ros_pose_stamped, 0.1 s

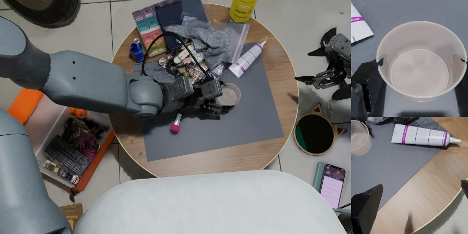R 377 -336 153, 33 47 -82, 82 -57 0, 76. L 349 -163 21, 12 -81 -57, -99 -15 0, 64. Camera 103 15 915, 21 -2 -98, -8 -100 0
right_pose: {position: {x: 0.3765, y: -0.3365, z: 0.1526}, orientation: {x: -0.846, y: -0.440, z: -0.267, w: 0.140}}
right_gripper: {position: 0.0757}
left_pose: {position: {x: 0.3493, y: -0.1631, z: 0.0214}, orientation: {x: 0.670, y: -0.579, z: 0.352, w: 0.304}}
left_gripper: {position: 0.0636}

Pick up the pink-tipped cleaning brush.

right_pose: {position: {x: 0.3766, y: -0.3364, z: 0.1527}, orientation: {x: -0.846, y: -0.440, z: -0.267, w: 0.140}}
right_gripper: {position: 0.0747}
left_pose: {position: {x: 0.3496, y: -0.1580, z: 0.0363}, orientation: {x: 0.670, y: -0.579, z: 0.352, w: 0.303}}
left_gripper: {position: 0.0609}
